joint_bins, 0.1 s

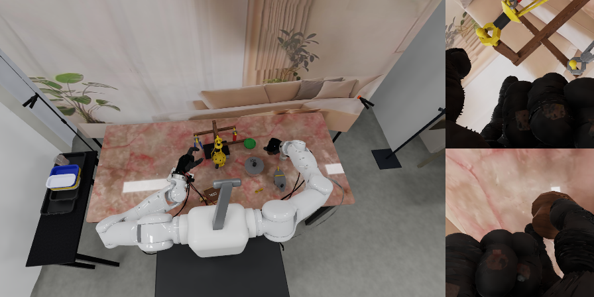R joints -41 -34 21 -58 -81 -33 -24, 541 -374 91, 1 2 -100, -78 -63 -2, 25, tips 13 -126 198, 8 -166 197, 8 -122 130, 21 -120 123, 32 -118 111. L joints 73 -32 -31 -122 -6 10 46, 428 73 307, 34 -94 5, 94 34 0, 47, tips -17 113 192, -15 175 195, -1 122 125, 9 123 120, 18 125 101. Camera -197 -17 1426, 50 -3 -86, -9 -100 -2

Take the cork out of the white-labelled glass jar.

127 124 127 132 127 130 127 29 128 128 128 128 128 128 128 128 128 128 128 128 128 128 128 128 128 128 128 128 128 128 134 128 128 128 128 128 128 128 128 128 128 128 128 128 128 128
